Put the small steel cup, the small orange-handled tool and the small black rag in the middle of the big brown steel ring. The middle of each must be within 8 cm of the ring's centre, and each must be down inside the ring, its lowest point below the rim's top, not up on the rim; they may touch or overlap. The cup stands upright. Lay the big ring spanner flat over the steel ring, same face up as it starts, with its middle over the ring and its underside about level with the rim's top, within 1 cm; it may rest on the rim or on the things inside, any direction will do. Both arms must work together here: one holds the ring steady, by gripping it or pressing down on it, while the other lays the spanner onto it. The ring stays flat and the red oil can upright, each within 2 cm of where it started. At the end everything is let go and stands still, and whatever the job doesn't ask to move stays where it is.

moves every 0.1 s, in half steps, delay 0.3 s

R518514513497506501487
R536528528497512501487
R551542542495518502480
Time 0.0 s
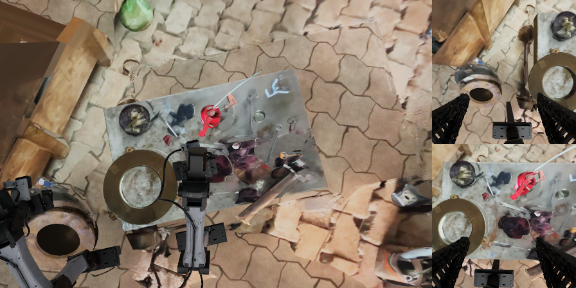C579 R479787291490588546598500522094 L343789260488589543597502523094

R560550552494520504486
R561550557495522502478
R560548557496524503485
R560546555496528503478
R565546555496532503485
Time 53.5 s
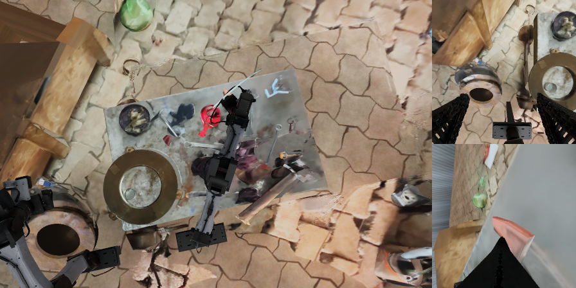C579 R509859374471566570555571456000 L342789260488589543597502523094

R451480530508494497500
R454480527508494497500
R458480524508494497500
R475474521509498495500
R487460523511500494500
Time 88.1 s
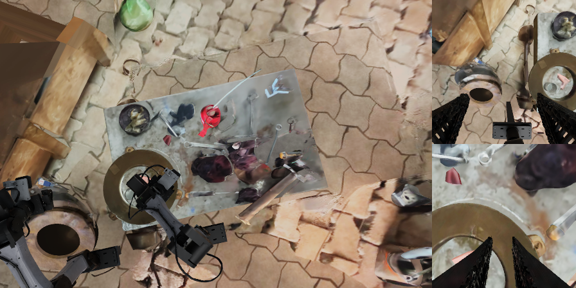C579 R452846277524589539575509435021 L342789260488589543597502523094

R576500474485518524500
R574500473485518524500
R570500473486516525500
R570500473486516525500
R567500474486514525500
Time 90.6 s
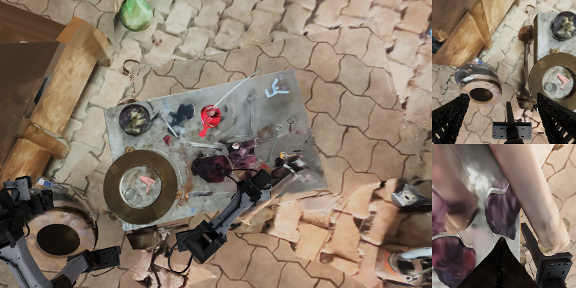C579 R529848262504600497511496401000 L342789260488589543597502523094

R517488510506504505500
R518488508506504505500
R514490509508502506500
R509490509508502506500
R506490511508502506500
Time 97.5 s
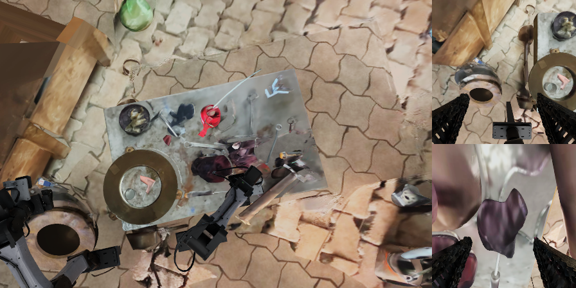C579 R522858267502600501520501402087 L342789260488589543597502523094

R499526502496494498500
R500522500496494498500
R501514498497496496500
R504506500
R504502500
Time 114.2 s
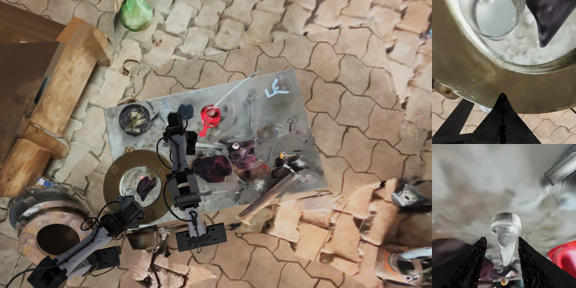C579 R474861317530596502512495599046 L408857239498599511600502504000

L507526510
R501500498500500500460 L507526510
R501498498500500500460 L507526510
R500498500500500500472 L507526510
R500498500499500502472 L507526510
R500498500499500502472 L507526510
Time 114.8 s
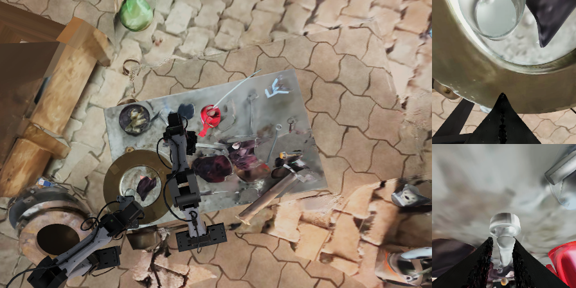C579 R474862317530595502512495599029 L408857239498599511600502504000

R496482498 L507526510
R492466498 L507526510
R487448499 L507526510
R485430500 L507526510
R484434501 L507526510
R486446498 L507526510
R490458493 L507526510
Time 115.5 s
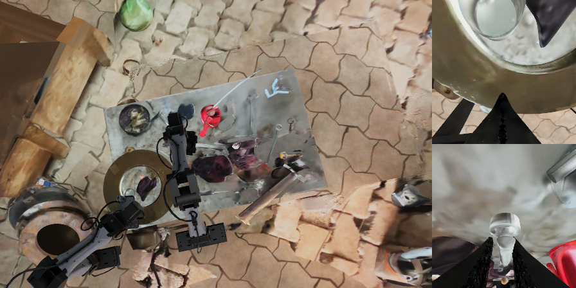C579 R474860317530595501512496599029 L408857239498599511600502504000

R489462495 L507526510
R487462499 L507526510
R488464501 L507526510
R489468504505500503490 L507526510
R490476502 L507526510
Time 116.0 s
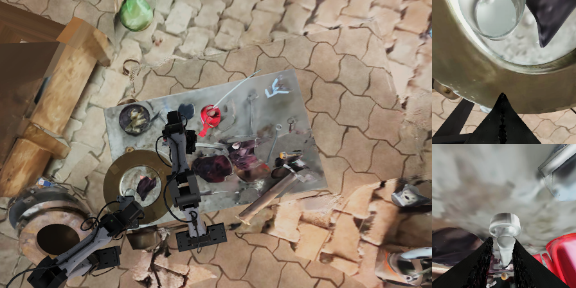C579 R474857317530595499512498599029 L408857239498599511600502504000

R492488503 L507526510
R496500500 L507526510
R498506499 L507526510
R497506501 L507526510
R497506501 L507526510
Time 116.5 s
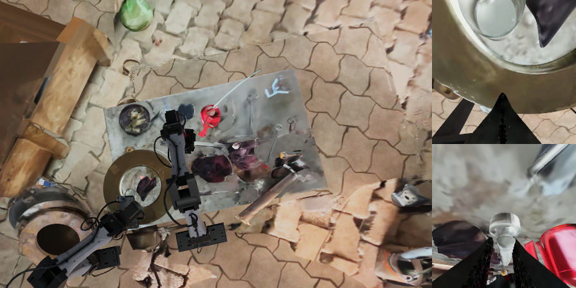C579 R473852317530595501512495599029 L408857239498599511600502504000

R499504502 L507526510
R499504502 L508526511
R499504502 L507526510
R500504500 L507526510
R500504500 L508526511
R499504502 L507526510
R491480500500502500490 L507526510
R483456499500506500490 L507526510
R461444488500514500490 L507526510
R445446472497520501490 L507526510
R431464454493528501490 L507526510
R426476446491534500490 L507526510
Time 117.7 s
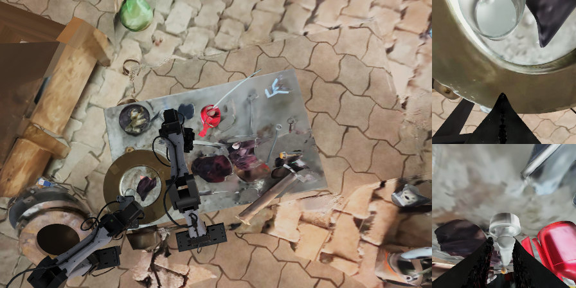C579 R471848318529596503513493599029 L408857239498599511600502504000

R425488443493540501490 L507526510
R427500444491544500490 L507526510
R429510445491546500490 L507526510
R427514448494548499490 L507526510
R427524448496548500490 L507526510
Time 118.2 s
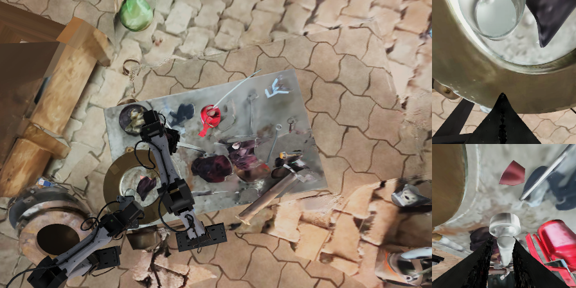C579 R455839314527596502527490596029 L408857239498599511600502504000

R427530448495546502490 L507526510
R427538453493546501490 L507526510
R428546455489544499490 L507526510
R438562462486540496490 L507526510
R453570465484534492490 L507526510
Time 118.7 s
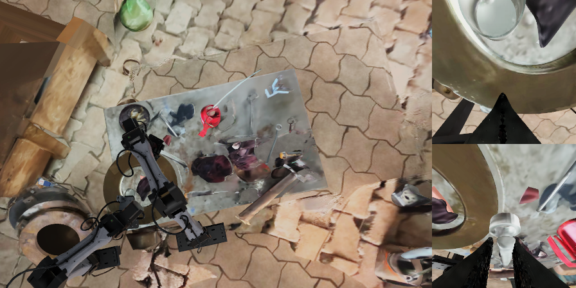C579 R438838305522597500549489586029 L408857239498599511600502504000

R470566470484528492490 L507526510
R486562478485522491490 L507526510
R494554484486514491490 L508526511
R499552488488510492490 L507526510
R500548491488506492490 L507526510
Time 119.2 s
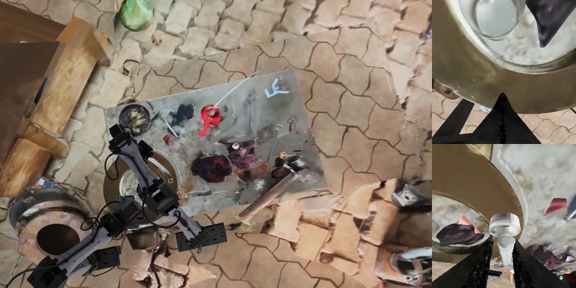C579 R426846300521597492564492576029 L408857239498599511600502504000

R500548491490504493490 L507526510
R499548493490502493490 L507526510
R499548493489502495490 L507526510
R500548496491500496490 L507526510
R500548496491500496490 L507526510
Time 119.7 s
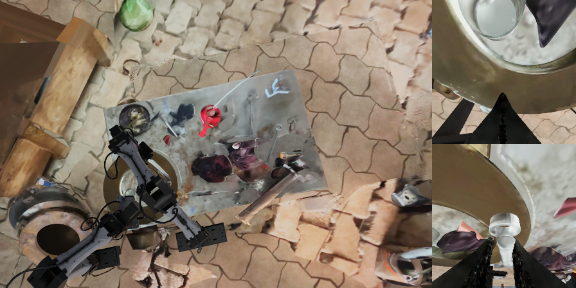C579 R426851299523596488568493573029 L408857239498599511600502504000

R499542497493500497490 L507526510
R500540496493500497490 L507526510
R500536496493500497490 L507526510
R500536496493500497490 L507526510
R500536496493500497490 L507526510
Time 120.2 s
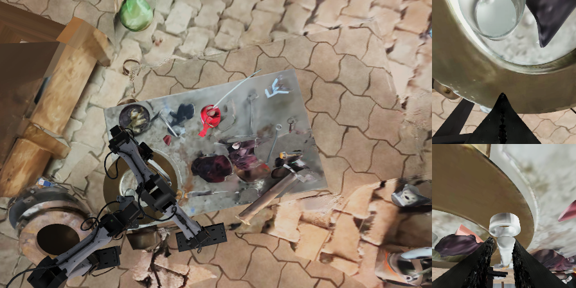C579 R426853299524596487568493573029 L408857239498599511600502504000

R500536496493500497490 L507526510
R502530496495500497490 L507526510
R501516498 L507526510
R501510498 L507526510
R501510498 L507526510
R501510498 L507526510
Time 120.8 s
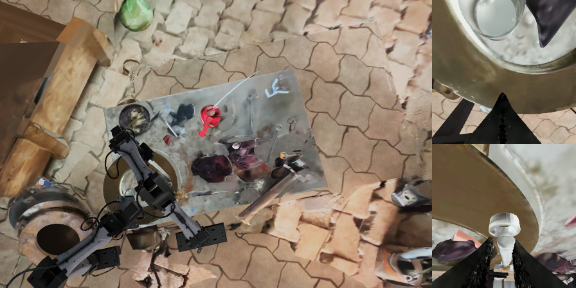C579 R426856298525595484568494573029 L408857239498599511600502504000

R501510498 L507526510
R501510498 L507526510
R501510498 L507526510
R501508498 L507526510
R501508498 L507526510
R501508498 L507526510
R501508498 L507526510
R501508498498500499517 L507526510
R501508498498500499517 L507526510
R501508498498500499515 L507526510
R500508496 L507526510
R500508496 L507526510
R500508496 L507526510
R500482496501500503500 L507526510
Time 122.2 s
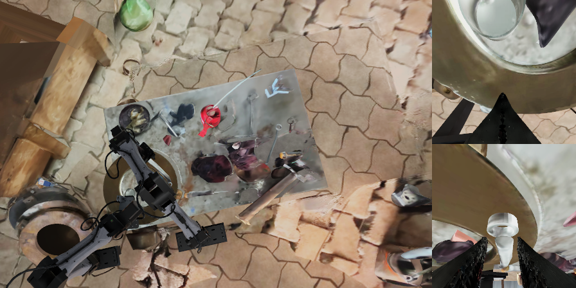C579 R426856298526595485568493573044 L408857239498599511600502504000

R499456497505500504500 L507526510
R504428495511500510500 L507500510
R509400495516500512500 L507474510
R518380495522500515500 L503446508
R522364504527500517500 L499416506
R531372504524500515500 L493400501504500495500
R538390504519500511500 L482402492
R536420504513500506500 L473432483
R532438502510500502500 L475454482
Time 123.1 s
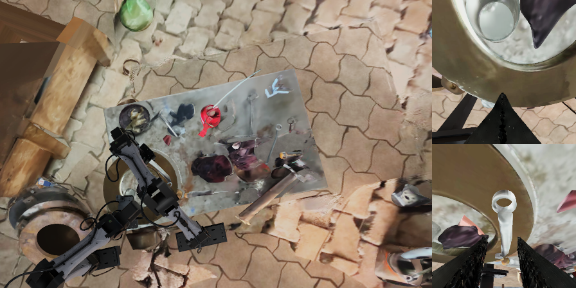C579 R427847296521597490568493573044 L408851240499599513600500504000

R524444500508500502500 L479466488
R520444500508498502500 L485466495
R520442500510498502500 L487462499
R519442502510498502500 L490462502
R518444500508500502500 L494466504
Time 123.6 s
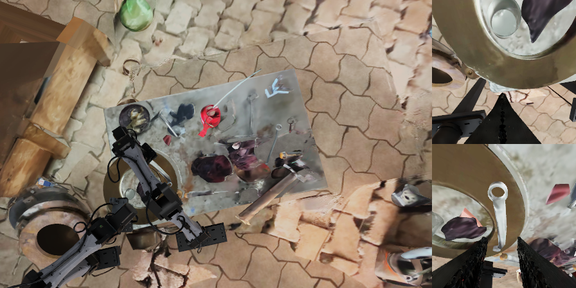C579 R429842297519598492569492572044 L405843237498599512600501504000

R516456499506500501500 L497472505
R511472501 L499476506
R505486504 L501476507
R501496507 L501476507505502498500
R501498507 L500476509505502498500
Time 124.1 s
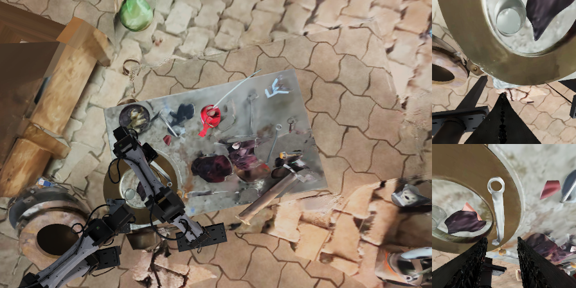C579 R431835296516598495569492572044 L404841236498599511600502505000

R500500504 L501480507
R500502504 L497488505
L496496503
hold
hold
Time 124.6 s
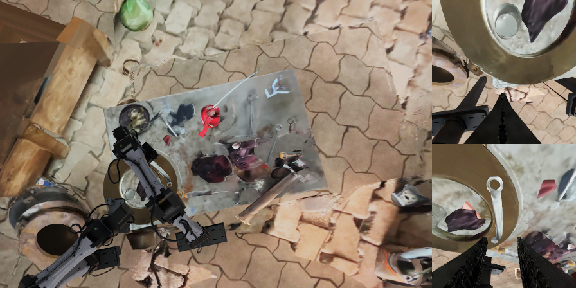C579 R431835297517598496568491572044 L404838237499599513600500504000

hold
R497504501
R497504501
hold
hold
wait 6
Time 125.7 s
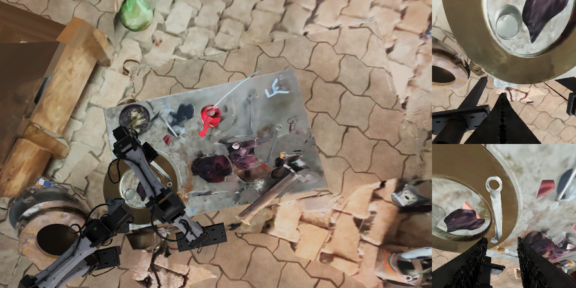C579 R432834297517598496568491572044 L404838237499599513600501504000

hold
hold
hold
hold
hold
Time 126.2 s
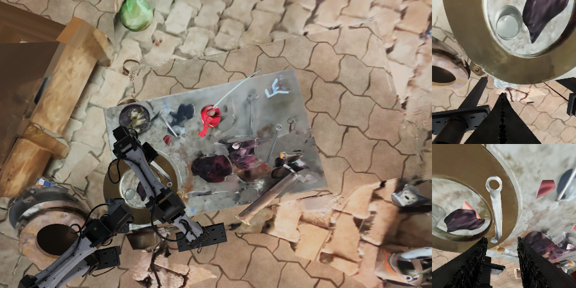C579 R432834297517598496568491572044 L404838237499599513600501504000

done
